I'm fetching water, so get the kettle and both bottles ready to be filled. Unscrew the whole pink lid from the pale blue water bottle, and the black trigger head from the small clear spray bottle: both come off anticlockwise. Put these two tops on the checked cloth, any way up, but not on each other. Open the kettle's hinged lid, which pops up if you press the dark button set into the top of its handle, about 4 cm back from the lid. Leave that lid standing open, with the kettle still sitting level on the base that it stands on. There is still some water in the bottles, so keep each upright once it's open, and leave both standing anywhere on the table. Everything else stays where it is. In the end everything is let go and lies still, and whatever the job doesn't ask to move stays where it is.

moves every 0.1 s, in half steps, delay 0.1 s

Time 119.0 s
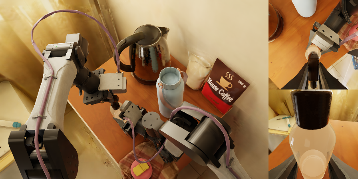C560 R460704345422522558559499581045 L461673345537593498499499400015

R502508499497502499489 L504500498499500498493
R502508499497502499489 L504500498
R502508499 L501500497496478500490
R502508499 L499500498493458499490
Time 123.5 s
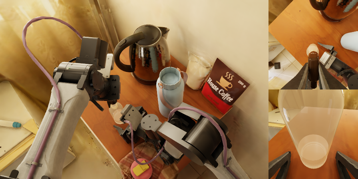C560 R461712343424532556560500580075 L460662345502594535600500493015

R486448512512500514500
R502416499508500507500
R518384486503498501500
R539382466497498490500
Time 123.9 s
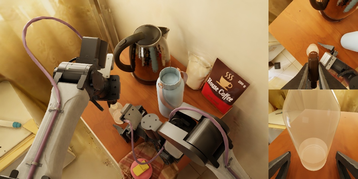C560 R461707343423530557560500580075 L460662345502594535600500493015

R554408451491496482500
R586454423474496464500
R615480401462498450500
R639476386456506446500 L533494489500510500490
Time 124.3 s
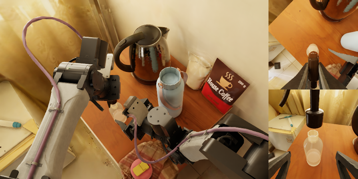C560 R470685337425533557560499580075 L460662345502594535600500493015

R651474380452514444500 L566488479502520499490
R659504380446522440505 L587502459502548499490
R664532382440528437505 L589516446504568498490
R658536388440530437509 L575556427504598498490
